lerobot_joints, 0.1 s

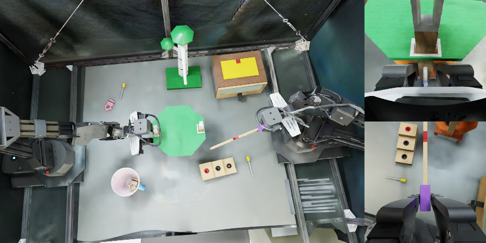R joints -39 -56 60 25 68 -61, 25 -304 158, -12 47 -88, 96 29 2, 15. L joints 10 -3 52 -143 13 149, 45 70 97, -1 -80 -60, -100 1 1, 20. Camera -184 -12 1019, 28 -1 -96, -9 -100 -1
{"right_j1.pos": -38.8, "right_j2.pos": -56.1, "right_j3.pos": 60.2, "right_j4.pos": 24.7, "right_j5.pos": 68.1, "right_j6.pos": -60.8, "right_grip.pos": 25, "left_j1.pos": 9.9, "left_j2.pos": -3.3, "left_j3.pos": 52.4, "left_j4.pos": -142.8, "left_j5.pos": 12.5, "left_j6.pos": 149.4, "left_grip.pos": 32}

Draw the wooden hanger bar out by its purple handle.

{"right_j1.pos": -34.8, "right_j2.pos": -47.1, "right_j3.pos": 64.2, "right_j4.pos": 27.4, "right_j5.pos": 57.2, "right_j6.pos": -65.5, "right_grip.pos": 0, "left_j1.pos": 9.9, "left_j2.pos": -3.4, "left_j3.pos": 52.5, "left_j4.pos": -142.8, "left_j5.pos": 12.5, "left_j6.pos": 149.4, "left_grip.pos": 0}
